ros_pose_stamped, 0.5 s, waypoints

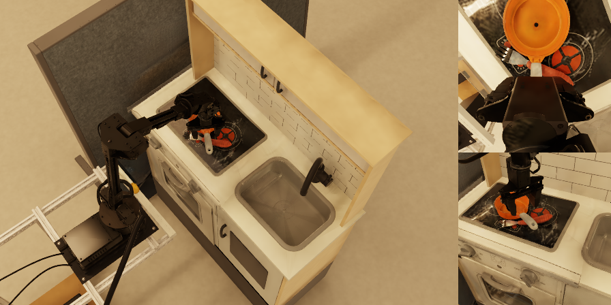R 303 44 69, 1 4 -100, 87 -50 -1, 49. Camera -107 -574 1390, 28 36 -89, 79 -62 0
pose: {position: {x: 0.3027, y: 0.0441, z: 0.0692}, orientation: {x: -0.865, y: -0.501, z: -0.016, w: 0.013}}
gripper: {position: 0.0488}

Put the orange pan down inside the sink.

pose: {position: {x: 0.3027, y: 0.0441, z: 0.0612}, orientation: {x: -0.867, y: -0.499, z: -0.011, w: 0.016}}
gripper: {position: 0.0343}
